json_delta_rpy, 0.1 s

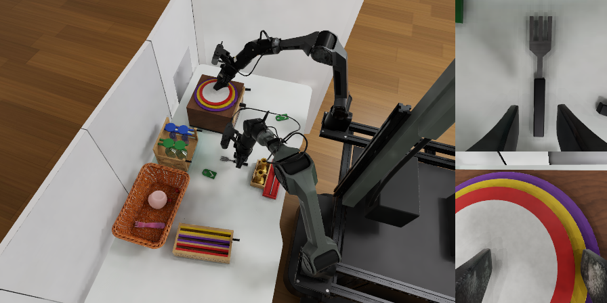R 514 -296 163, 56 21 -80, 11 -98 -17, 67. L 340 -32 50, 17 2 -98, 2 -100 -1, 30. Camera 206 568 1107, 15 -50 -85, -96 -29 0

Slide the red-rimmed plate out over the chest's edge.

{"left": {"position": {"x": 0.0, "y": 0.2, "z": -0.4}}}
